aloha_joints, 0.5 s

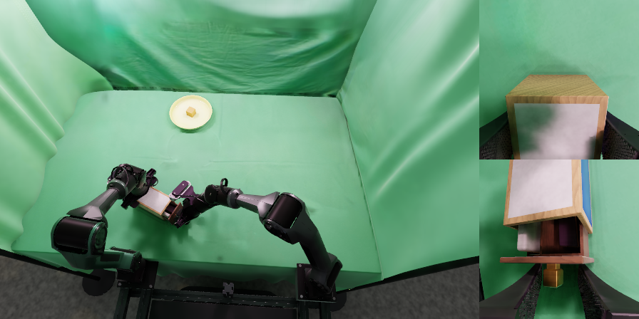R joints 58 121 -76 53 27 -43, 174 167 31, -8 61 -79, 84 -39 -39, 39. L joints -5 84 -40 13 49 -81, 236 319 36, 3 11 -99, 90 -43 -2, 72. Camera -129 -48 1019, 48 2 -88, 7 -100 1
[-0.086, 1.467, -0.701, 0.223, 0.863, -1.410, 0.72, 1.013, 2.105, -1.332, 0.923, 0.472, -0.757, 0.39]

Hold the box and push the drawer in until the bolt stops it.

[-0.086, 1.467, -0.701, 0.223, 0.863, -1.406, 0.32, 1.019, 2.102, -1.335, 0.943, 0.461, -0.767, 0.40]
